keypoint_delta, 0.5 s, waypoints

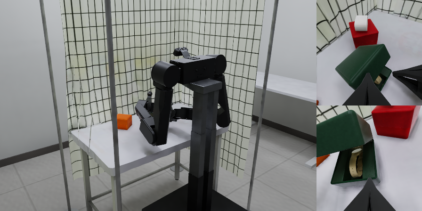R 38 777 1846, -56 51 65, 83 31 47, 0. L -46 702 1845, 31 51 80, 93 0 -36, 0. Camera 834, 0 34 94, 100 0 0

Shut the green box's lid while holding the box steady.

R549486463497499497497499498 L503516484498503499498504499
